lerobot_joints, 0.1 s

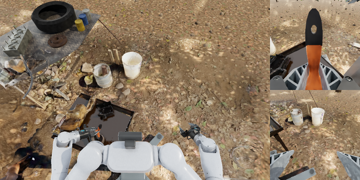R joints 5 50 -32 -120 50 7 33, 247 -406 247, 75 28 -60, 36 -93 1, 82. L joints 152 -56 -138 -123 -26 3 -71, 204 266 245, 43 -72 -54, -86 -50 -2, 18. Camera -89 -24 1336, 52 1 -86, 1 -100 0
{"right_j1.pos": 4.6, "right_j2.pos": 50.4, "right_j3.pos": -31.8, "right_j4.pos": -120.3, "right_j5.pos": 50.1, "right_j6.pos": 7.4, "right_j7.pos": 33.2, "right_grip.pos": 99, "left_j1.pos": 151.9, "left_j2.pos": -55.7, "left_j3.pos": -138.2, "left_j4.pos": -123.2, "left_j5.pos": -25.6, "left_j6.pos": 3.2, "left_j7.pos": -71.1, "left_grip.pos": 22}

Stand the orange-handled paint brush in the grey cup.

{"right_j1.pos": 4.6, "right_j2.pos": 50.4, "right_j3.pos": -31.8, "right_j4.pos": -120.3, "right_j5.pos": 50.1, "right_j6.pos": 7.4, "right_j7.pos": 33.2, "right_grip.pos": 99, "left_j1.pos": 153.6, "left_j2.pos": -55.5, "left_j3.pos": -137.7, "left_j4.pos": -122.5, "left_j5.pos": -27.1, "left_j6.pos": 0.9, "left_j7.pos": -70.5, "left_grip.pos": 0}
